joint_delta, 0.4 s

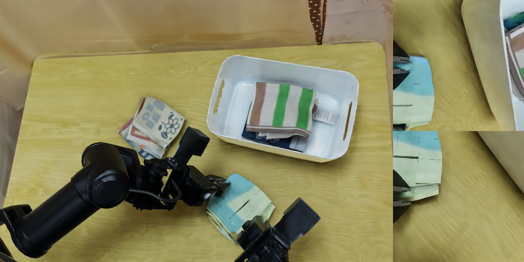R joints 29 -19 19 -120 -75 35 -58, 225 -106 33, 32 14 -94, -37 -89 -26, 11. L joints 11 18 -26 -112 49 61 18, 275 8 33, 29 -50 -81, -35 -85 40, 10. Camera 218 -135 860, 18 29 -94, 38 -90 -20

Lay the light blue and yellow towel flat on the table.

R505502498478487505473489 L509497514473523527523490
